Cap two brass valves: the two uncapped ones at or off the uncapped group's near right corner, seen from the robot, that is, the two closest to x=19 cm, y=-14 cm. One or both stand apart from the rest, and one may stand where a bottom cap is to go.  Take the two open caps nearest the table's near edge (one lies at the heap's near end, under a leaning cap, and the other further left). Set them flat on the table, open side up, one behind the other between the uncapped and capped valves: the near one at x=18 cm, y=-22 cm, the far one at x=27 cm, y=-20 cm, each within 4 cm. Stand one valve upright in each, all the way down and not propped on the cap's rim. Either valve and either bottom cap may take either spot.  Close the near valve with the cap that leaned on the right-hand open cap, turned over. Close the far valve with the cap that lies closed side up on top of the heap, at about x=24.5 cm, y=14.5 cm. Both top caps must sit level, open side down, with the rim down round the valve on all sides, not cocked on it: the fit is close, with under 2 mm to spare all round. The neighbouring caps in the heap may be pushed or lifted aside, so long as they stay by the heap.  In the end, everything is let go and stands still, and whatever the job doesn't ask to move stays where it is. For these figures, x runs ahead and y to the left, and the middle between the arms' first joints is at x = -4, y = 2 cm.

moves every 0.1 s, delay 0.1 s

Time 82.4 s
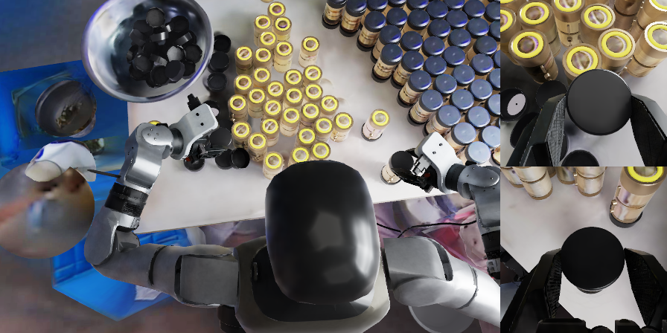C573 R570717318443567547566503575045e595677252 L485712329567567531543498410042e443682271

hold
hold
R501502499499500499515
R501502499499500499515
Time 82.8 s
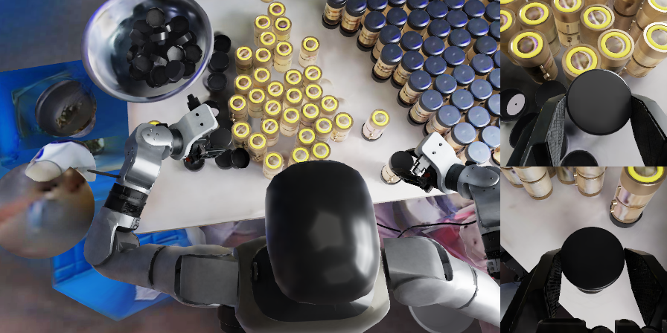C573 R570717318443567547566503575046e595677251 L485712328567567531543498410042e442682271

R501501499499500499511
R500496503
R500496503
R500496503
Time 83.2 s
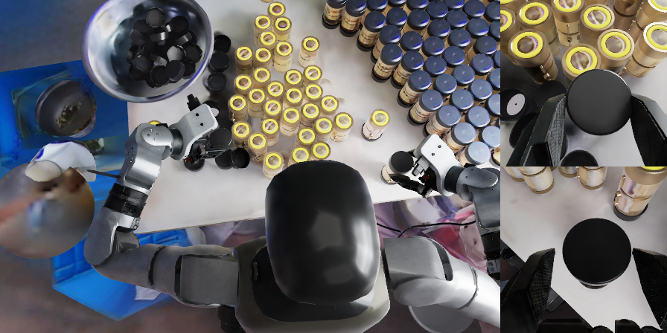C573 R570718317443569546566505575058e595677251 L485712328567567531543498410042e442682271

R500497502
R503484500 L513497500501501499490
R505471498501499501500 L527494500502501497490
R512468499503496505524 L539492499502502496490
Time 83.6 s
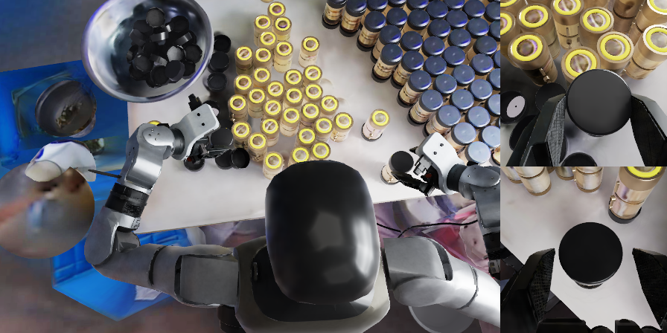C573 R571715317444569547566502575058e596676251 L487712329568566531543498410042e443682271

R517471502506494509524 L542493498501502495490
R523476505507493510513 L543493498501502496490
R516484504505495507500 L528497498
R517488503505495507500 L528498498500502498490
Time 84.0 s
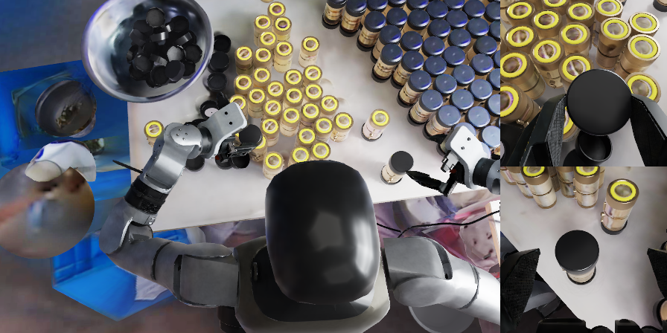C573 R577706318436561546560503580082e597674252 L501709329572561532541498409042e447687276

R518489503506494508500 L532499500501502497490
R523487505507493510500 L543497500501502496490
R516494501504495507500 L529499499
R514497499502496505500 L529500499500502499490
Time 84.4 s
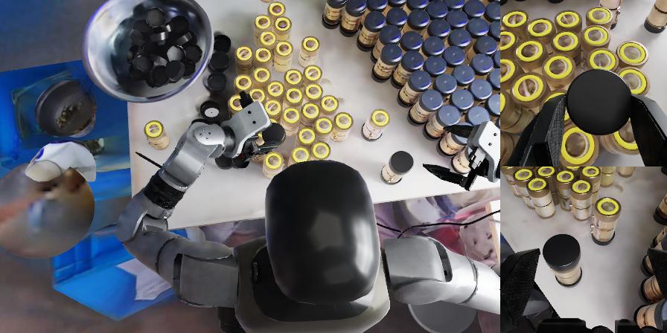C573 R583701320427550546554501584082e597676257 L512707329576557532540498408042e453690281

R511496499502496504500e503492512 L533500500501502498490
R514494502503495505500e503492517 L544498501502503496490
R509495501503497505500 L527501502
R504499500501499504500 L527504504501500500490
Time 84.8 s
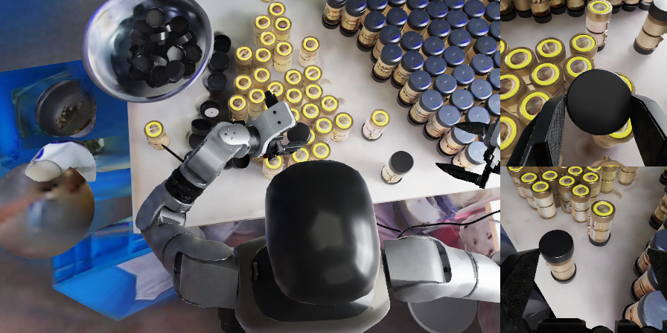C573 R587699320422546544549500587082e598674261 L524706329579553530537497407042e460693285

R501501497 L531505506502498500490
L541505507
Re503490500 L526505506
Re503489500 L526508507501498502490e526505506
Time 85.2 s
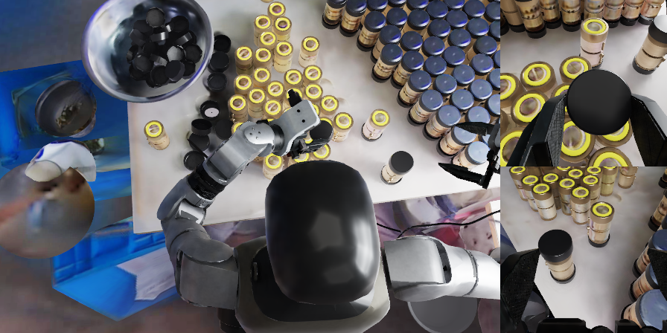C573 R587700320421544543548500588082e598674263 L535707331580551532539497408042e468695288

L527509508501497502490e529505504
L532508508501497501490
L524509508502497503490
L519505505502498502490
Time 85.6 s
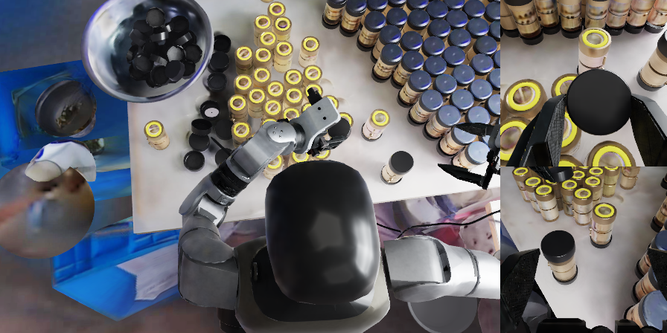C573 R587700320421543543548501588082e598672263 L543710333578552534543496410042e477697290

L517503503502499502490
Re502491501 L515502503
Re502491501 L515501502
L514501502503500501490
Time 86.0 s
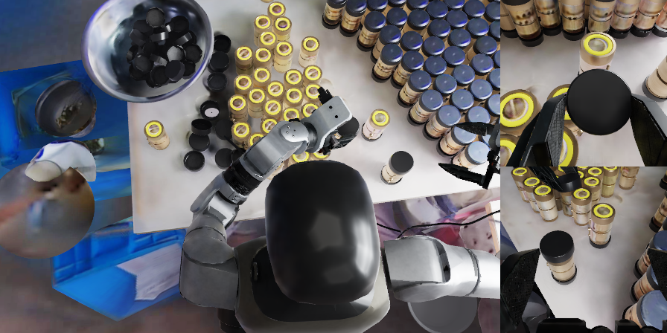C573 R588699320421544543548501588082e598671263 L548712335577553537545496411042e482697290

L513500501
L512499500
L511499499
L512498499502501501490
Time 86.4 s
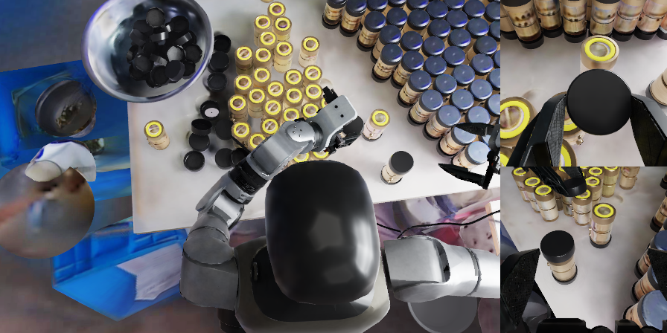C573 R587699320421543543548501588082e599670263 L550713336576553538547496412042e484697290

L512498499
Re501494501 L509498499
Re501494501 L507498499503502501490
L507497498503502501490
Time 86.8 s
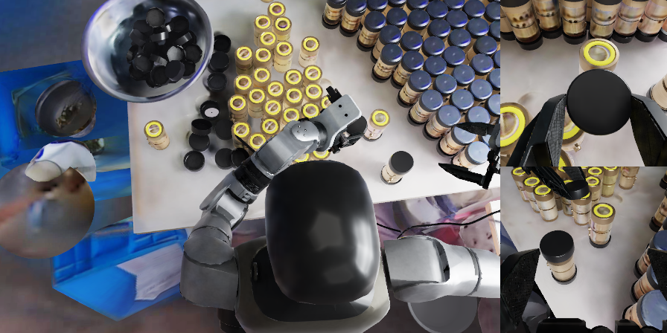C573 R587699320421544543548501588082e599669263 L552713336576553539548496412042e486697290

L507497498503502501490
L506497497502502501490
L506497497502502501490
L505497497
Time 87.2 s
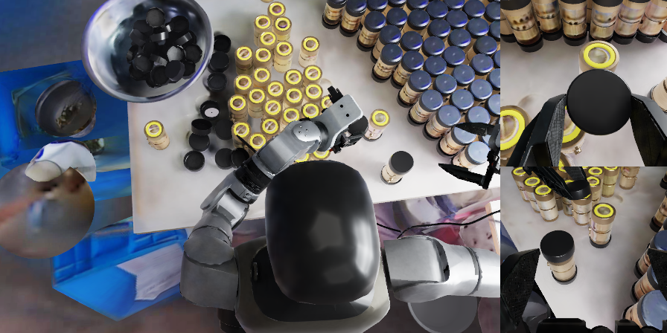C573 R587699320421543543548501588082e599669263 L553713336575553539547497412042e486696290

L503498498
L502498499
hold
hold
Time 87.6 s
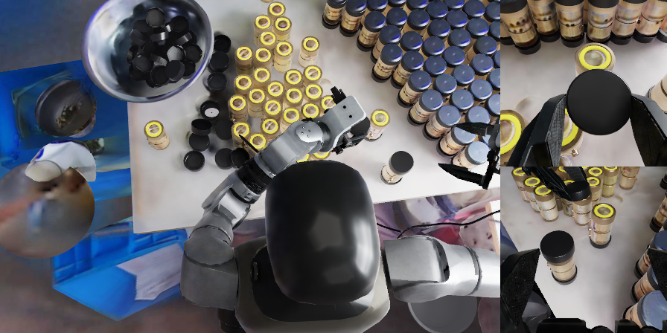C573 R587699320421543543548501588082e599669263 L553712336575553539547498412042e487696291

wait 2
L510501505
L520503510500500501490
L524505513499500502490
L519508513498499503490
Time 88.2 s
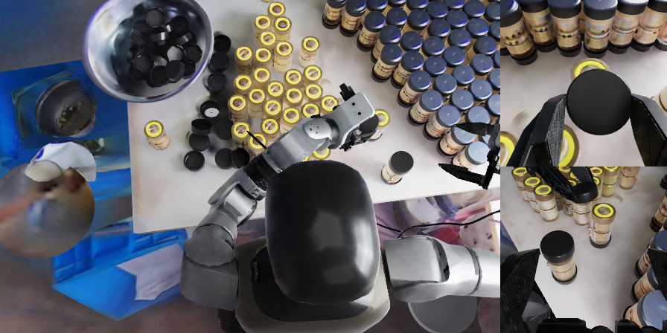C573 R587699320421544543548501588082e599669263 L558711337576552538545499411042e490694292

L514508511498499503490
L508507507
L502508505
L501509503
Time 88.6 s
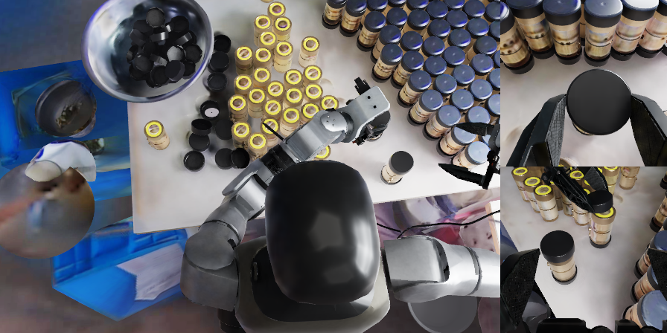C573 R587699320421544543548501588082e599669263 L563713340574555538546499411042e496690294

L503507503
L504505502
L504503503499500501490
L505501503499500502490
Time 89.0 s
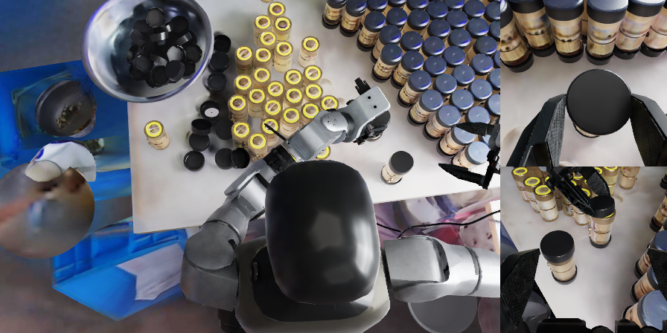C573 R587699320421544543548501588082e599669263 L564715341574555538546499411042e497690294

L503503503498500504490
L501503502497499505490
L500504501496499505490
L500505500496499505490
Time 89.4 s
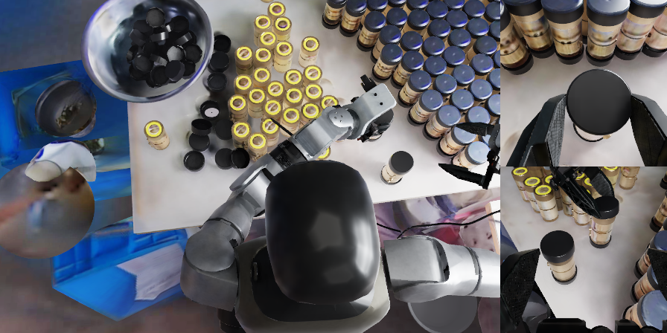C573 R587699320421544543548501588082e599669263 L566715342572559537546499411042e499687296

L500504500496500505490
L500505500496500506490
L499505500496500506490
L499505500496500505490
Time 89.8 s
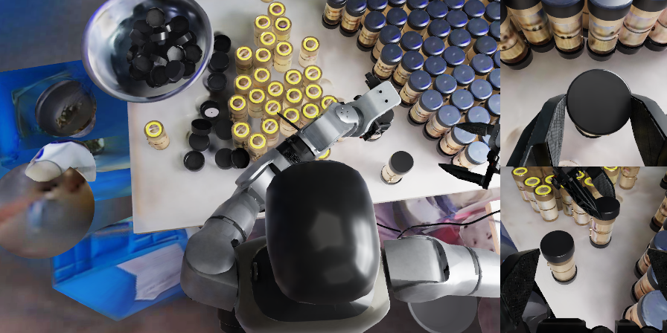C573 R587699320421544543548501588082e599669263 L566716342568565535546500411042e502683297

L499505500496499505490
L499505500496499505490
L499505499496499505490
L498505499496499505490
